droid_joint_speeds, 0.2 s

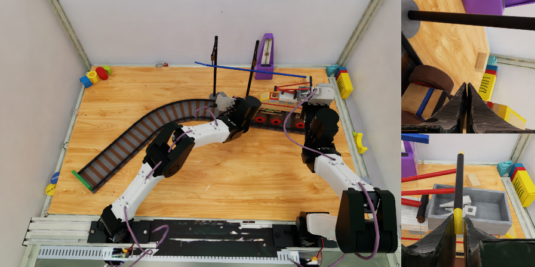R joints 1 71 32 39 10 -9, 404 -333 219, 99 -16 0, -15 -98 14, 7. L joints -51 142 108 9 -38 -96, 490 -163 93, 93 -16 -34, 30 -23 93, 0. Camera -178 10 953, 51 3 -86, 2 -100 -2

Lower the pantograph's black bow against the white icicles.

[-0.11, 0.13, -0.15, 0.27, -0.14, 0.48, 1.00, 0.00, 0.00, 0.00, 0.00, 0.00, 0.00, 1.00]
